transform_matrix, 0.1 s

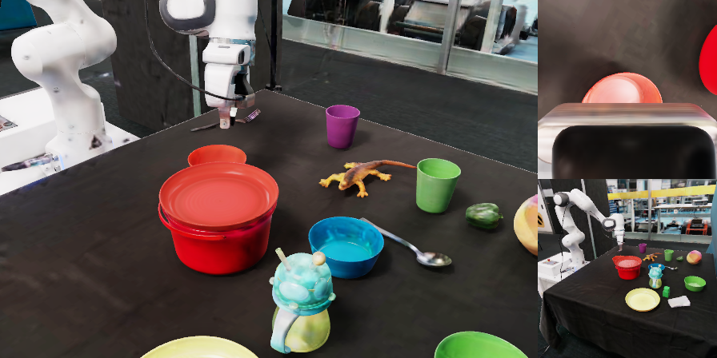R 446 64 120, 14 -26 -96, 48 -83 29, 26. Camera 1103 -588 530, -56 66 -51, 76 65 1
matrix: 0.866 0.480 0.139 0.446 0.500 -0.827 -0.257 0.064 -0.008 0.292 -0.956 0.120; gripper: 0.026

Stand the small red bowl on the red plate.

matrix: 0.866 0.485 0.122 0.414 0.500 -0.839 -0.214 0.088 -0.002 0.246 -0.969 0.101
